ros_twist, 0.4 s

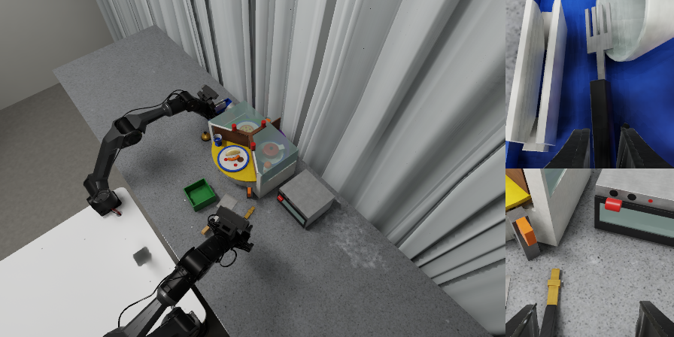R 307 -229 207, 77 24 -59, 30 -96 -1, 49. L 583 329 39, 59 4 -80, 6 -100 0, 18. Camera 111 -516 1065, 34 41 -84, 77 -64 0

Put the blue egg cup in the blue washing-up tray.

right_twist: {linear: {x: 0.000, y: 0.000, z: 0.000}, angular: {x: 0.00, y: 0.00, z: 0.00}}
right_gripper: {position: 0.050}
left_twist: {linear: {x: 0.000, y: 0.000, z: 0.000}, angular: {x: 0.00, y: 0.00, z: 0.00}}
left_gripper: {position: 0.019}
